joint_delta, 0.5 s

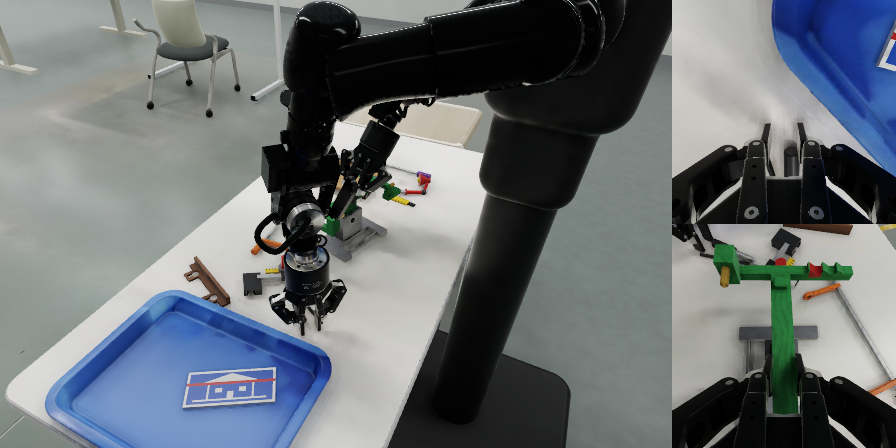R joints 51 -5 2 66 -125 21 6, 343 51 108, 20 57 -80, 97 -25 6, 23. L joints -70 23 52 -73 73 -15 -4, 258 339 14, 0 0 -100, 64 77 0, 28. Camera -76 807 677, 41 -69 -60, -86 -52 1

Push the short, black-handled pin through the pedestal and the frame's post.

R500500500500500500500477 L500524502479516537503499
